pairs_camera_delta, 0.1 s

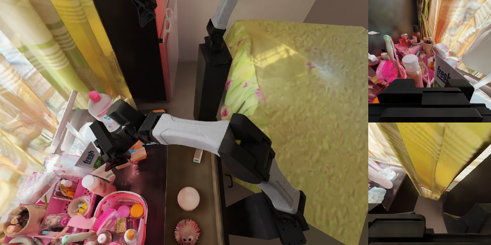R -167 -412 773, -71 47 53, -22 -86 46, 74. L -246 137 623, -74 67 7, -60 -71 36, 23. Camera 714, 0 -47 -88

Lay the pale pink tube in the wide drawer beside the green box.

R: position x=+0 y=+0 z=+0 | L: grip=-2
